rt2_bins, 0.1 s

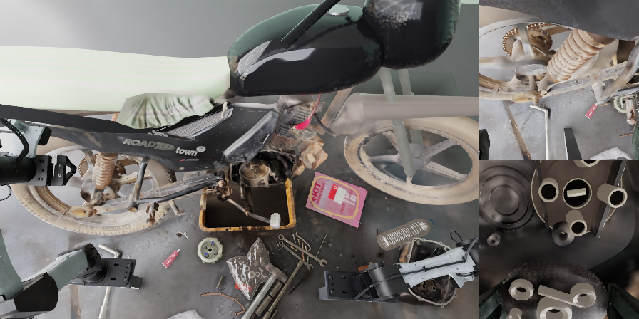R 120 -816 110, -1 6 -100, -75 66 4, 70. L 195 444 706, 48 -1 -88, -1 -100 1, 98. Camera -93 -13 1325, 48 0 -88, 5 -100 2

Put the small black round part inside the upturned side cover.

0 131 125 117 126 128 119 177 128 128 128 128 128 128 0
